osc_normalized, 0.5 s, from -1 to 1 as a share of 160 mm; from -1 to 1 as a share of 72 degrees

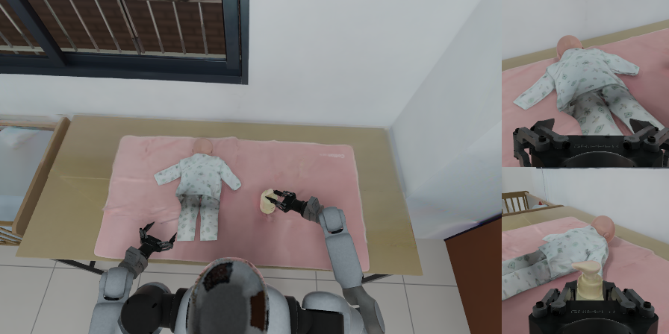R 485 -97 161, 46 81 -36, 86 -51 -4, 33. L 306 324 174, 82 -25 -52, -34 -93 -10, 102. Camera -15 -28 1333, 47 2 -88, 6 -100 2

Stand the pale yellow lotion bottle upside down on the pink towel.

[0.039, 0.108, 0.147, 0.177, 0.271, -0.089, 1.00, 0.138, -0.343, 0.108, 0.203, -0.245, -0.207, -1.00]
